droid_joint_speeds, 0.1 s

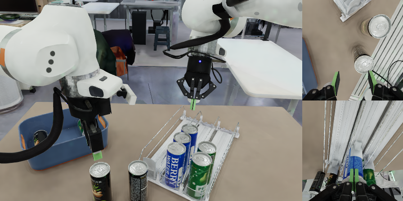R joints 11 15 13 -94 10 93 36, 495 -140 180, -33 10 -94, -24 -97 -2, 0. L joints -33 -28 -5 -145 -7 118 31, 297 144 161, -3 -6 -100, -90 -43 5, 61. Camera -153 9 562, 87 -1 -49, 0 -100 3

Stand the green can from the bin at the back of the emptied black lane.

[0.18, -0.18, 0.13, -0.22, -0.06, 0.14, -0.06, 1.00, 0.14, 0.10, 0.14, 0.09, -0.10, 0.02, -0.09, 0.25]
